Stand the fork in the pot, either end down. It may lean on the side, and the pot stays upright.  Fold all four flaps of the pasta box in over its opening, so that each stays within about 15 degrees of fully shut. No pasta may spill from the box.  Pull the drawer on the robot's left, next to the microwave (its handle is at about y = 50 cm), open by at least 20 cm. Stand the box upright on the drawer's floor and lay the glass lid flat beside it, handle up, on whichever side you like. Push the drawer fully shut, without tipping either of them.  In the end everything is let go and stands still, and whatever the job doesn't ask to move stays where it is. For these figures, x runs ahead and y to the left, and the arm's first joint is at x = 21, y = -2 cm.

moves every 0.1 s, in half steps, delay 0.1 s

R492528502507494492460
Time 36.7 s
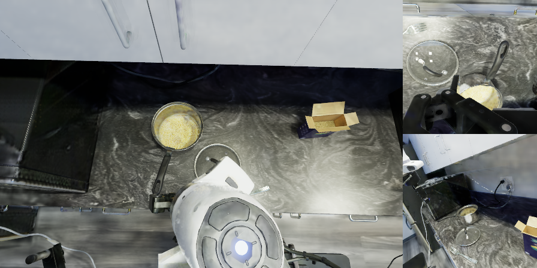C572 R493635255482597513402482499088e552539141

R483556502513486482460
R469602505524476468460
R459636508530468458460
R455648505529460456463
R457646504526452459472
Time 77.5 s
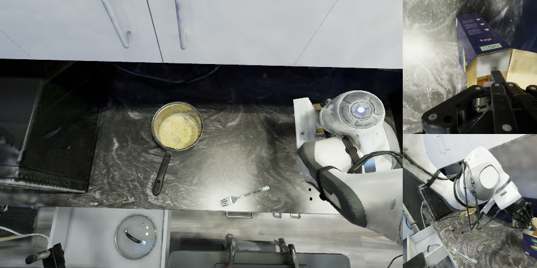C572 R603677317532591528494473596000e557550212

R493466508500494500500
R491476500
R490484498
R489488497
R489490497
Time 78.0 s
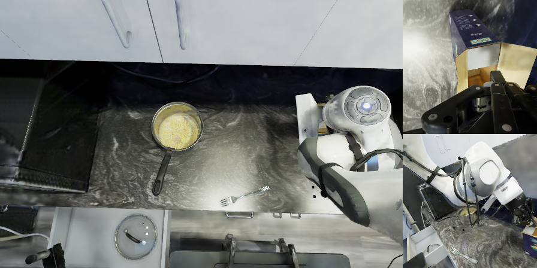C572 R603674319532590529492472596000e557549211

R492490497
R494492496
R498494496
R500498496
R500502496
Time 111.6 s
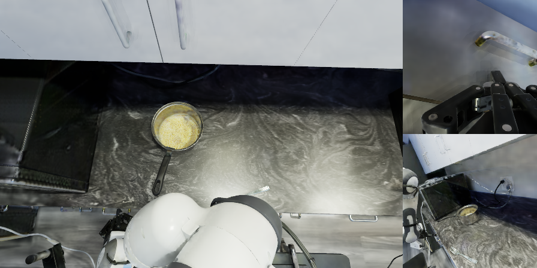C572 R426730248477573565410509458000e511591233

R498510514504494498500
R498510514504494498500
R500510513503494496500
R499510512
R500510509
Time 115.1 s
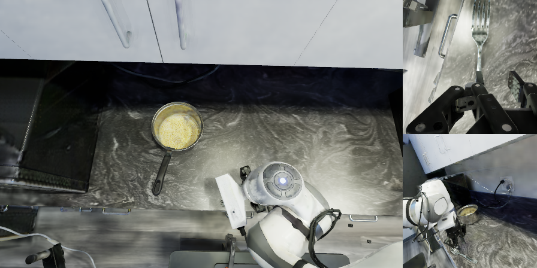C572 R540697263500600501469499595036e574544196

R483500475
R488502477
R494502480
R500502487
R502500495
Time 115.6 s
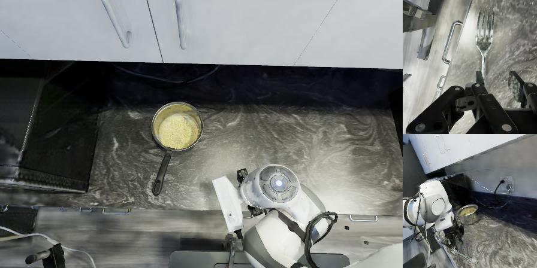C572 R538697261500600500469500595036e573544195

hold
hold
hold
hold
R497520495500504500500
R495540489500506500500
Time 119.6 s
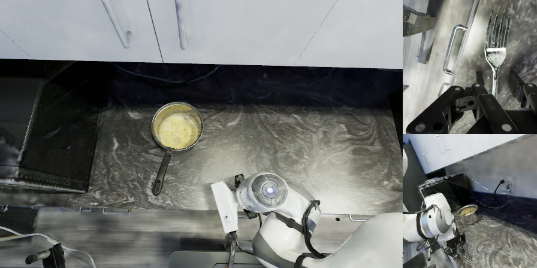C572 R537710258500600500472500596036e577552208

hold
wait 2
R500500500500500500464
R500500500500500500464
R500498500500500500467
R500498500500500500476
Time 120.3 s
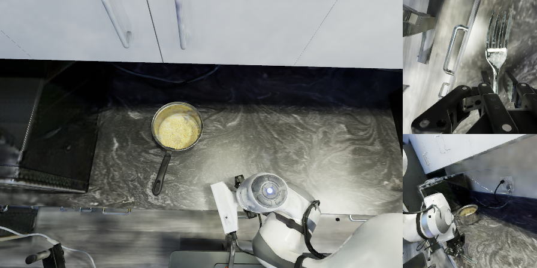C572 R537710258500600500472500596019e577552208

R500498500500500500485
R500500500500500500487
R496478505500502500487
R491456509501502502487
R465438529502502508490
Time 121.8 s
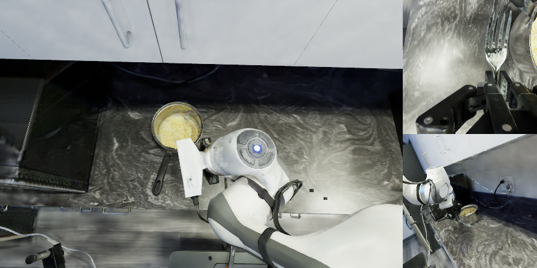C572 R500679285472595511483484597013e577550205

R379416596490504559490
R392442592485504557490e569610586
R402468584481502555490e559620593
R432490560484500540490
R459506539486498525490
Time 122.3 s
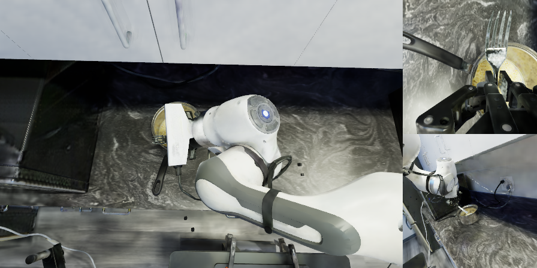C572 R481665299446583511492482598013e585561214

R480510522489496514490
R492510515493496508490
R497508515494498505490
R498508514495498503490
R500506513495498503490
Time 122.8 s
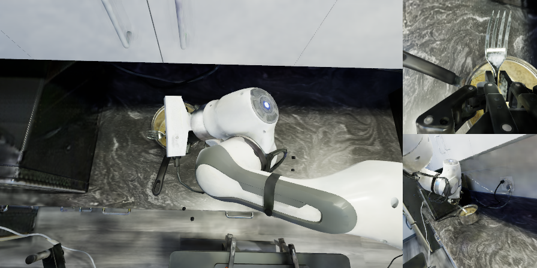C572 R478666302440579508493484598013e588567218

R500506509
R500504504
hold
hold
hold
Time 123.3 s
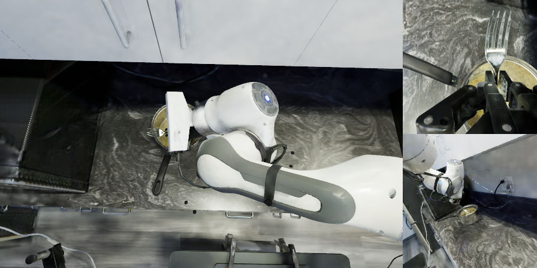C572 R477667303438579506492486599013e589570220

hold
hold
R486510516496500509490
R469522532489502519490
R452542552482502531490
R439560565476500541490
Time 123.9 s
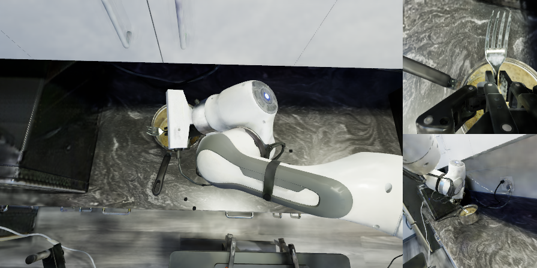C572 R476668305436577505493488599013e589574223

R440568562476500541490
R445572555479500538490
R456564541485500528490
R465552529489500519490
R476538519495502512490
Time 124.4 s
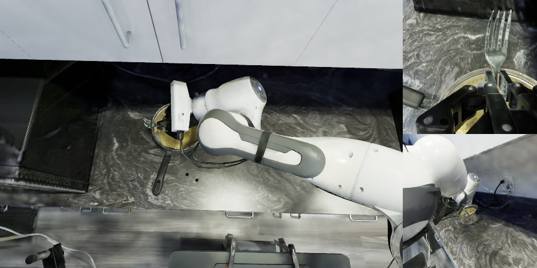C572 R468679313424564496494498600013e590594234

R484528513496502506490
R490522507e488514511
R494522505e488506508
R496516506
R498510505
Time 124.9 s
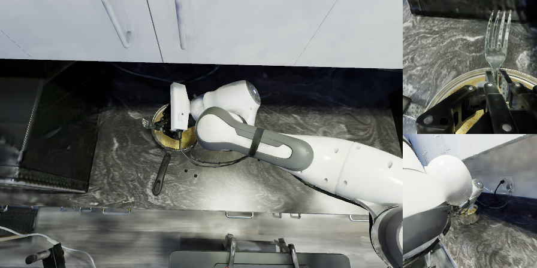C572 R465685315420560494494501600013e588602237

R501506506
R503506505
R502506504
R502506504
R502506504
R502506504
R502504504502500499523
R501504502502500499523
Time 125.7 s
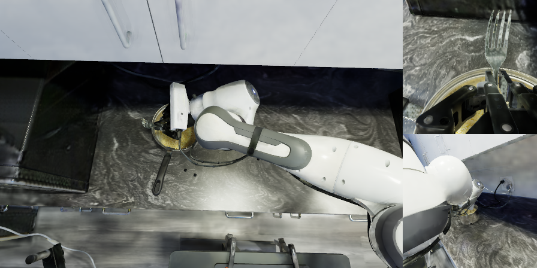C572 R464686315420560494494501600013e587602237

R501502502502500499523
R501498502502502499515
R521478501500500500506
R540462500
R561440482500498496500
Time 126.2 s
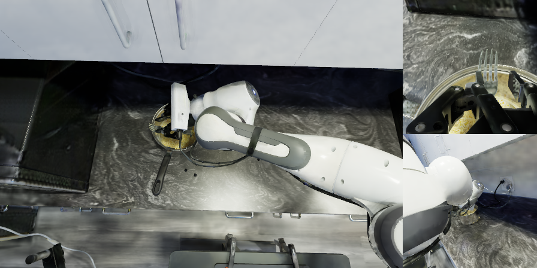C572 R465687316420560495495500600037e588602236

R574420460498496492500
R587400419497492486500
R595386388495490482500
R607386366493494486500
R616392353493498490500e582370348
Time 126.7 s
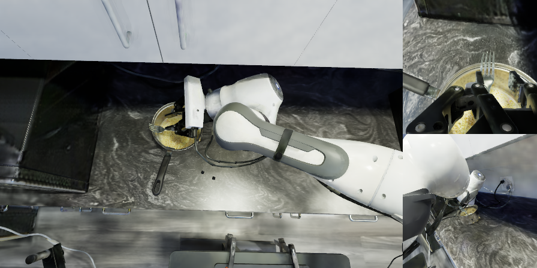C572 R475673314420560497494498600037e596594230

R609418361494500496500e579400352
R597438374494500501500
R563466407
R532482439
R508488462
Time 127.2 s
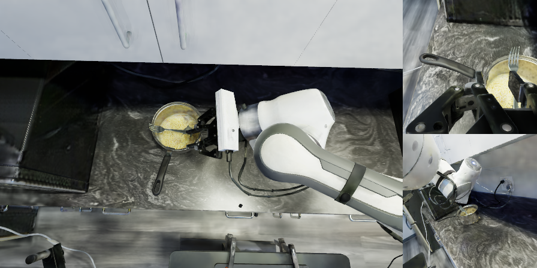C572 R494657295420560497496500600037e610580206

R499488476
R498486483
R502486486
R505488488
R509494491
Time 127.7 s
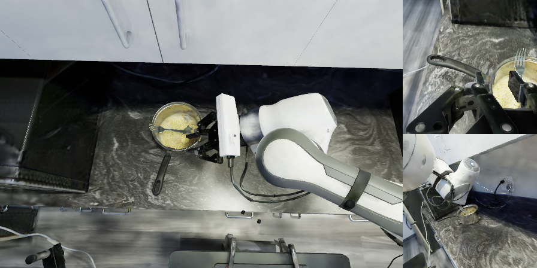C572 R493656292420559495495501600037e611579204

R510498493
R507500496
R504502498
hold
hold
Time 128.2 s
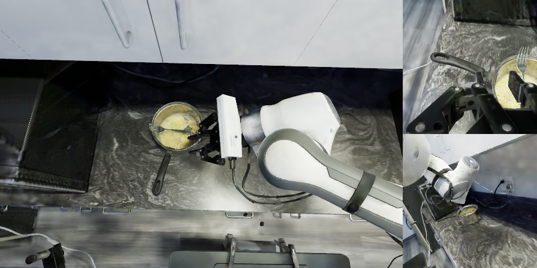C572 R494656291421561494494501600037e611577203

hold
hold
hold
hold
hold
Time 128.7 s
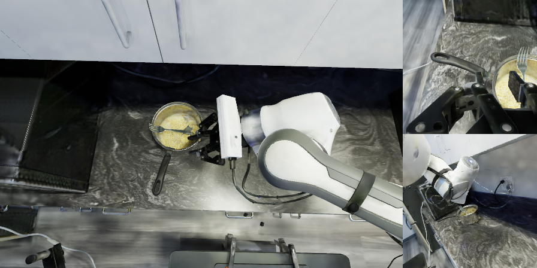C572 R494656291421561494494501600037e611577203

hold
hold
hold
hold
hold
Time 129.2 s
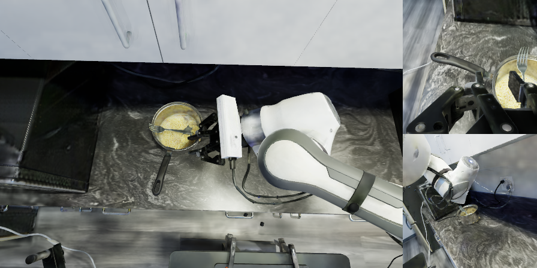C572 R494656291421561494494501600037e611577203

hold
hold
hold
hold
hold
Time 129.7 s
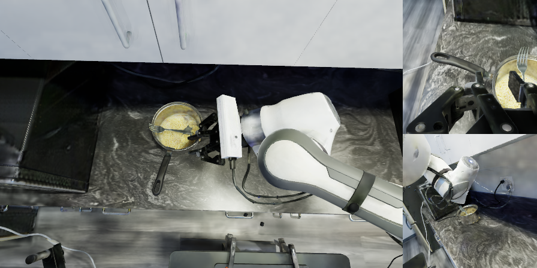C572 R494656291421561494494501600037e611577203

done
